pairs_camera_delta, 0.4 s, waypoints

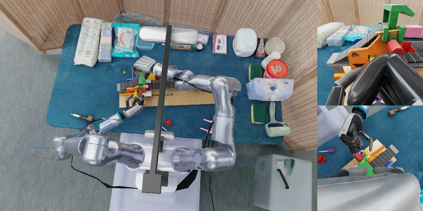R -97 -148 1172, -33 61 72, -77 -61 16, 12, tips -10 102 112, -23 122 132, -28 81 85, -45 82 78, -63 85 73. L -133 -58 1273, -3 -83 55, 100 -3 2, 24, tips -5 93 119, 14 119 146, 16 84 79, 34 89 74, 51 87 66. Camera 1304, 0 -29 -96

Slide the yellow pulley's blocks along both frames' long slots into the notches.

R: position x=+41 y=+26 z=-8 rotation rx=+0.5 ry=+2.6 rz=-2.9 grip=+40 thumb thumb_x=-2 thumb_y=-3 thumb_z=+6 index index_x=+0 index_y=+7 index_z=+2 | L: position x=+2 y=+9 z=-7 rotation rx=+0.1 ry=+0.0 rz=+0.0 grip=+11 thumb thumb_x=+0 thumb_y=-1 thumb_z=+2 index index_x=+0 index_y=+2 index_z=+1 middle middle_x=+0 middle_y=+0 middle_z=+0 little little_x=+0 little_y=+0 little_z=+0
